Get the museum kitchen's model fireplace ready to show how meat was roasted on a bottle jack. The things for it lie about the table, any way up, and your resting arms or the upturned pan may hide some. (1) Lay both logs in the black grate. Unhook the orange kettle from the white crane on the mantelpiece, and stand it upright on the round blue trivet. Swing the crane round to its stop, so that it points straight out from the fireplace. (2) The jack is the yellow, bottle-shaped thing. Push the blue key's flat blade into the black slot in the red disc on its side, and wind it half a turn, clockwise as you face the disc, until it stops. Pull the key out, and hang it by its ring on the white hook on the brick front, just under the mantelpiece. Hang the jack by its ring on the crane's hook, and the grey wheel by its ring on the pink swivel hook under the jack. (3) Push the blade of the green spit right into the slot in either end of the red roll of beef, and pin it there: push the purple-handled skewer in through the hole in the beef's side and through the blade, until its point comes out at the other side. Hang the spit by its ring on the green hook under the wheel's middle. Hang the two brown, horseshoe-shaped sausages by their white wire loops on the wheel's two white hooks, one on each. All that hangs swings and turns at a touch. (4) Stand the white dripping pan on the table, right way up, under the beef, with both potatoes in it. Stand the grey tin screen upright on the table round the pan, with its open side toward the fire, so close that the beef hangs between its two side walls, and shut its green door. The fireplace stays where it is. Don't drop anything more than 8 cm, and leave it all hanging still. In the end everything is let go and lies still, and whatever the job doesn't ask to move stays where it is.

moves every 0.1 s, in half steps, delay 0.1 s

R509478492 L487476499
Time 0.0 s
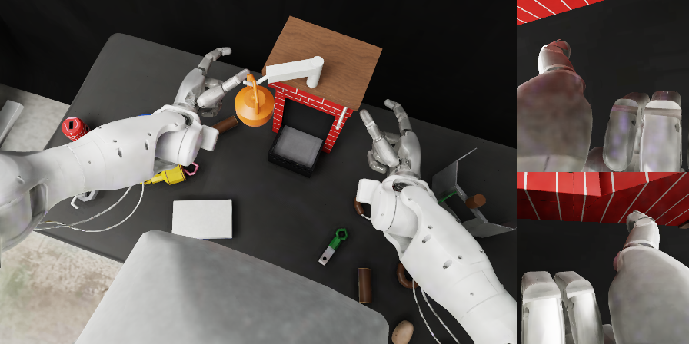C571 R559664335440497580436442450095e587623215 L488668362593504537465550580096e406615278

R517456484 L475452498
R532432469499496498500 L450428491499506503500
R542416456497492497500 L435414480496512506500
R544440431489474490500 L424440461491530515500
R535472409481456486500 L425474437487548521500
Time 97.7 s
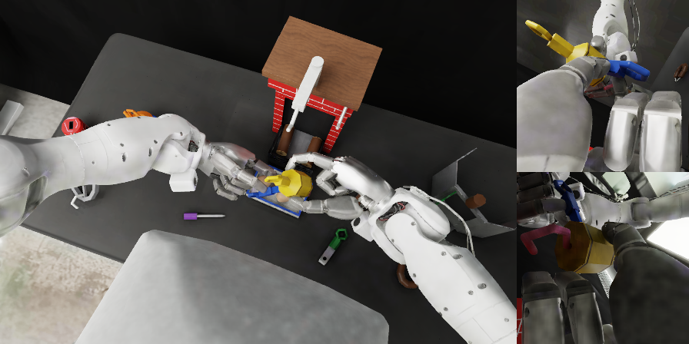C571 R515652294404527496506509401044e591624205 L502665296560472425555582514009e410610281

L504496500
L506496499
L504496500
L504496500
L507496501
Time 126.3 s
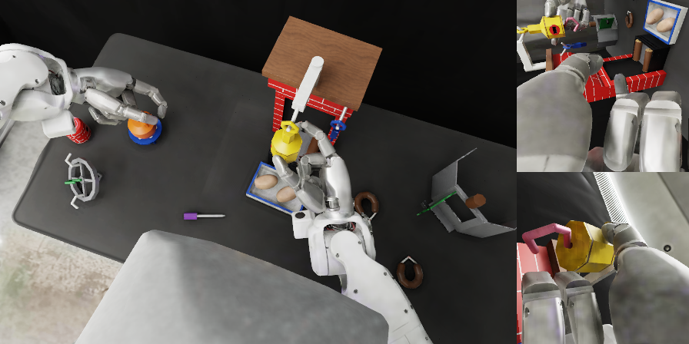C571 R512636305417464542455499411044e569648196 L450652328576539447515568572024e377584266

R502508504
hold
hold
hold
R500498500500500500520
R500498500500500500520
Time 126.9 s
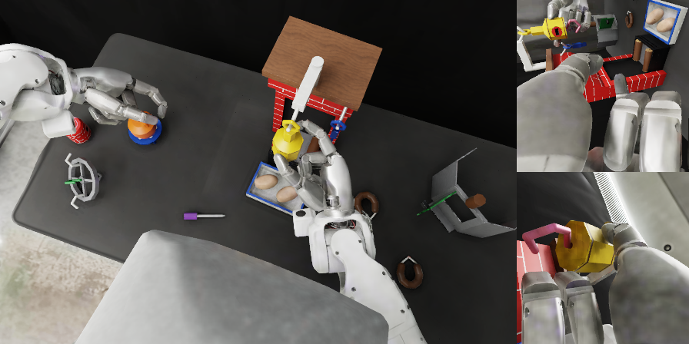C571 R512637305417464542455499411044e567650196 L450652328576539447515568572024e377584266

R500500500500500500518
R500500500500500500505
hold
hold
hold
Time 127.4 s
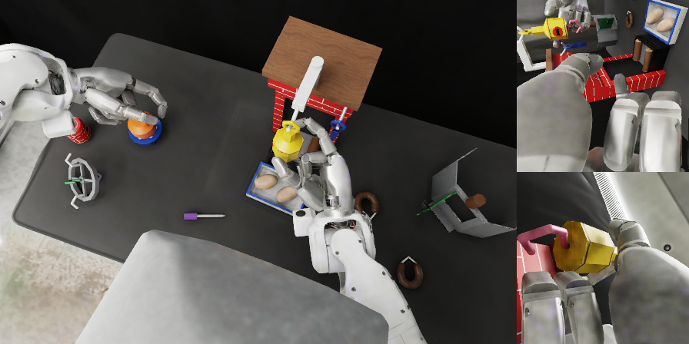C571 R512637305417464542455499411059e567649195 L450652328576539447515568572024e377584266

R519508489
R540516481
R541518480
R534516483e497504473
R518510492e490508482
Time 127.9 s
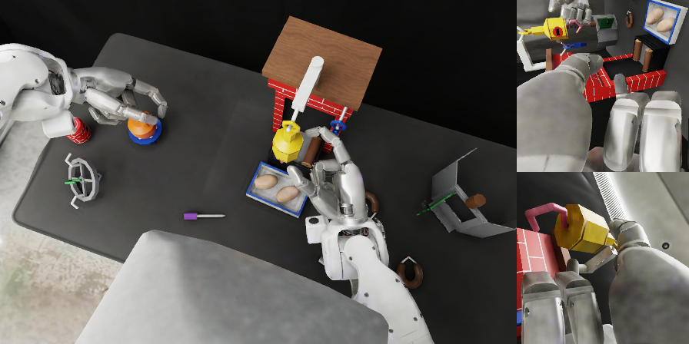C571 R519639302417464542455499411059e569648192 L450652328576539447515568572024e377584266

R501504497
hold
hold
L489514494503514507500
L477528488508526514500
L465544480512542523500
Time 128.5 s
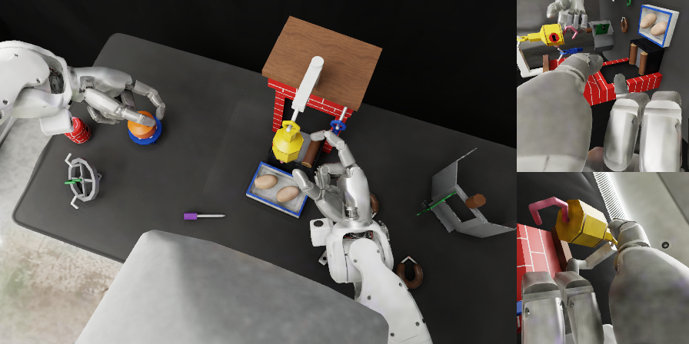C571 R520640301417464542455499411059e568649190 L448654327570543443518567572024e379584268

L455556476518552531500
L454558474519556533500
L451560473519558533500
L451560473519558533500
L452560475519558535500
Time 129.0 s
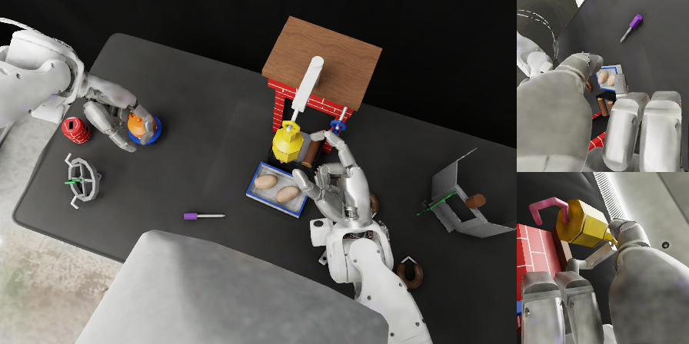C571 R520640301417464542455499411059e568649190 L436669322519568430534563570024e386584274

L452560475519558535500
L451560473519558533500
L451562473519560533500
L452562475519558535500
L452562475519558535500
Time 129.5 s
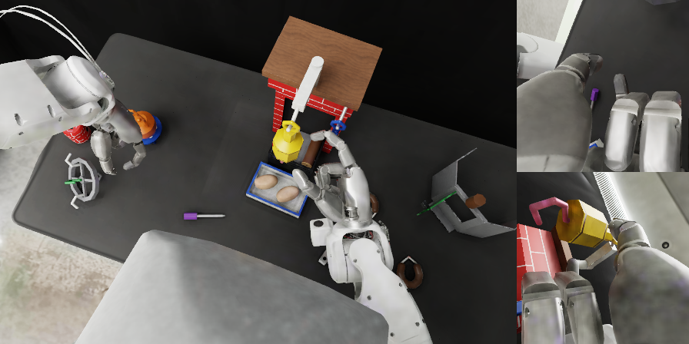C571 R520640301417464542455499411059e568649190 L422685315459576450549565558024e391583278

L451562473519558533500
L458552474516550528500
L465544478513542525500
L477532486510530518500
L484524487506520513500
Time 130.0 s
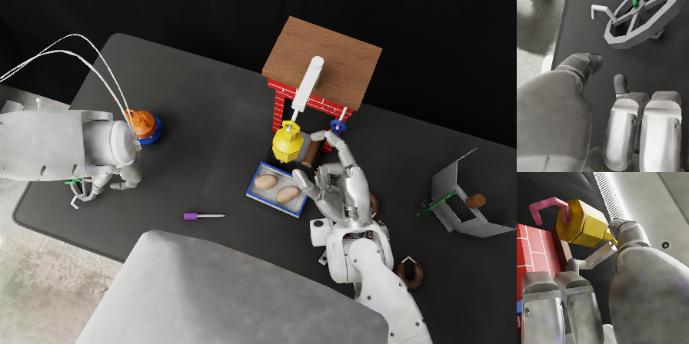C571 R520640301417464542455499411059e568649190 L412699309425565490555571544024e396584281

L491512495503508507500
L498502496
hold
hold
hold
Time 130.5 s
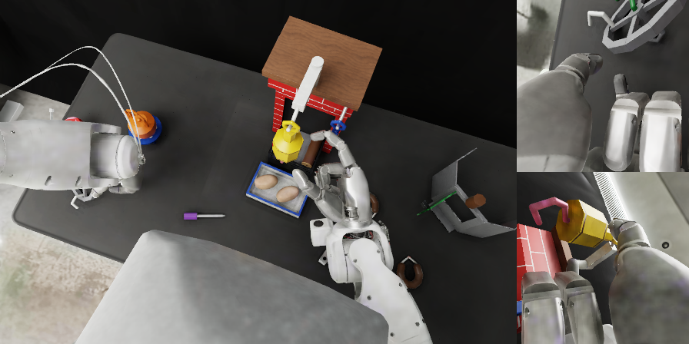C571 R520640301417464542455499411059e568649190 L411701308421562496554572543024e397585281

hold
L481510497
L465520495497500499500
L463524496
L468522496
L479518496
L486512497e511498506
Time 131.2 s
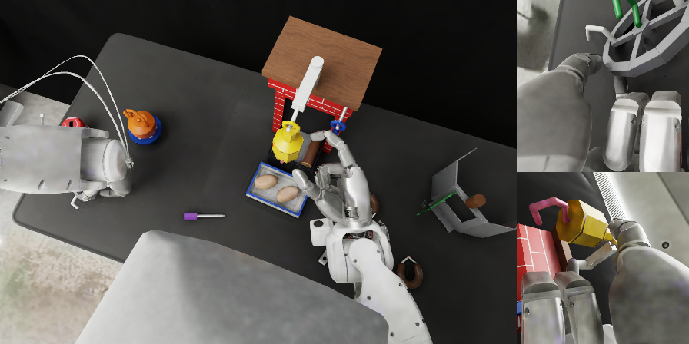C571 R520640301417464542455499411059e568649190 L403706308422562495554573542024e396587281

L491508499500500500487e515496509
L496506502502502499487
L500504500500502500482
L500502500500500500488
L500500500500500500494
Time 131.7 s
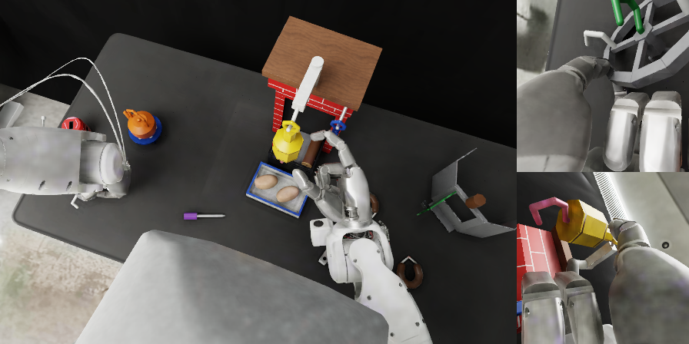C571 R520640301417464542455499411059e568649190 L401708307422562496555572542009e397587281

L499500498500500500494
L499500498500500500494
L500480500
L500460500
L501458502
L498464501
L499480503e503478501
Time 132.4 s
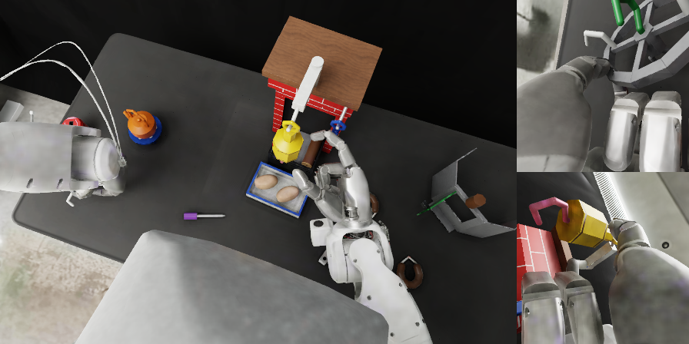C571 R520640301417464542455499411059e568649190 L401702307422562496555572542009e395583280

L501494502e509490505
L503498503
hold
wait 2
R504508489490498513500 L524492490496502491494
R506516478482496523500 L550484481495502483494
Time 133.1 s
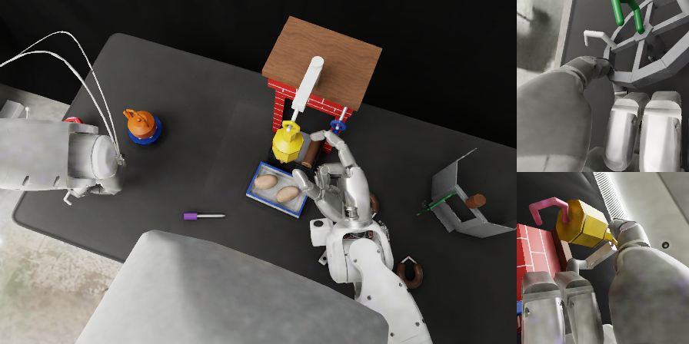C571 R521640301417463542456497410059e568649188 L402699307422563495556572542009e394580280

R508528462470492537500 L582474469492504471494
R509536450461490547500e479506426 L606468459488506462494
R509542446457490551500e476502419 L614464456489506459494
R509542446456490554500 L616464455489506459494
R509540446457490551491 L616464455487508460494e499488498
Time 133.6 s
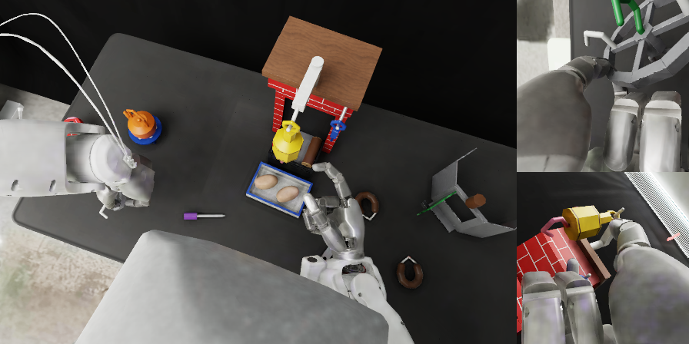C571 R524649290432447551473453416059e565649173 L427691297445583492577554532009e390576276

R511540445457490551491 L616464455487508460494e505490502
R511540445458490553488 L616464457489506459494
R509540444458490553492 L617464454486506458494
R509540444457490551488 L617464452486508458494
R511540445457490551491 L616466450487508460494
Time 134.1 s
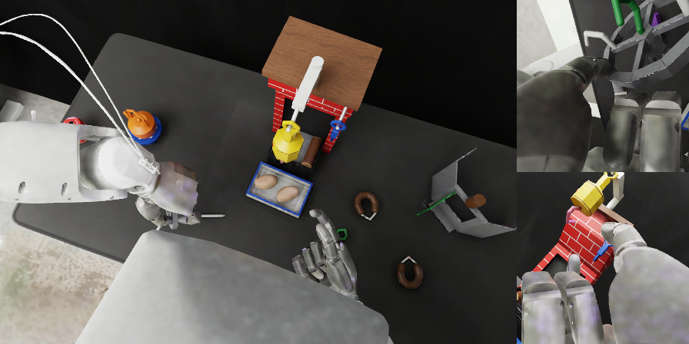C571 R528661277455443569513419443040e567642157 L459681285480597484595523522009e391576277

R511538445458490553493 L617466452487506460494
R509538446458490553500 L615466453487508460494
R511540445458488553500 L617466452487508460494
R511538445457488551500 L618466451487506460494
R509538446457490551500 L616466450487506460494
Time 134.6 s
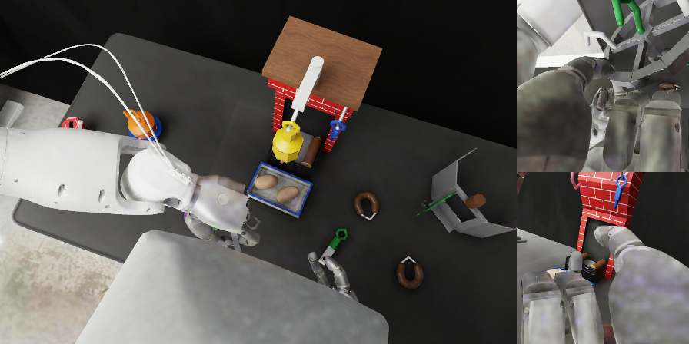C571 R530673262473458587560422481029e573631148 L491672273517595473598487514009e400582282

R509538446459490550500 L614466451487508460494
R511534454464492544500e537460506 L599472457489508465494
R509530461470492537500e536466513 L586476461492506471494
R506520473479494527500 L561482474493504479494
R505512481486496517500 L540490481494502485494
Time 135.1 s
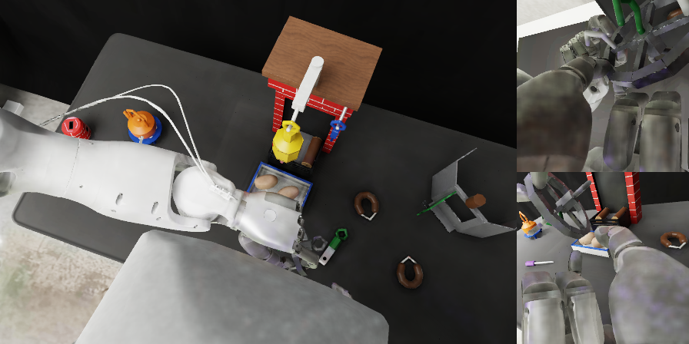C571 R532683250479479595587451508029e581621147 L517664262543582463590458511009e413591287

R502506490492498508500 L519496489497500493494
L506498498
hold
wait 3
R499496518
R495490535501502497500
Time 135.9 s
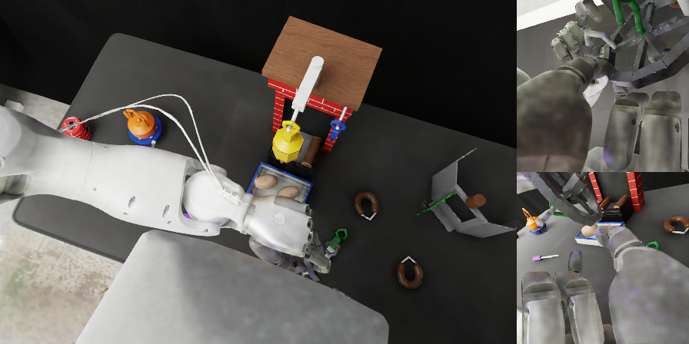C571 R532684248479483596589457512029e583620148 L521663261547579461588454512009e415594287

R493488540
R492490538e504518520
R495490533e507512521
R495492528
R497496514500500500473
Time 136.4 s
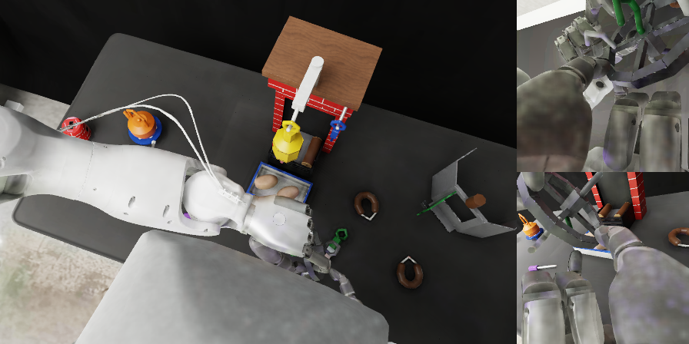C571 R530682257479483596589455511029e582624151 L521663261547579461588454512009e415594287

R499500503500500500473
R500500500500500500495
R500500500500500500495
R500500500500500500495
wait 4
L500500500500500500521
L500500500500500500521
L500500500500500500514
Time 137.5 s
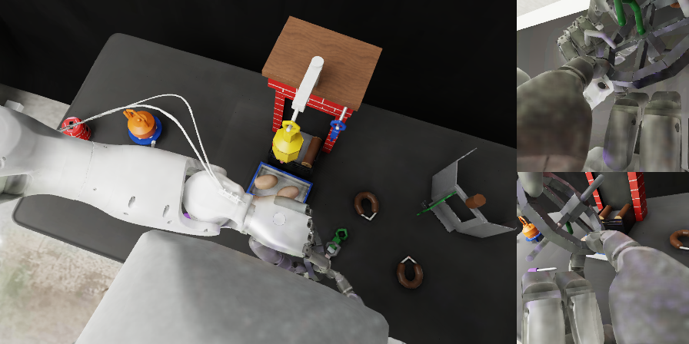C571 R530681259479483596589456511009e582625152 L521663261547579461588454512016e415594287

hold
hold
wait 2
L485482496
L470464491
L470464496
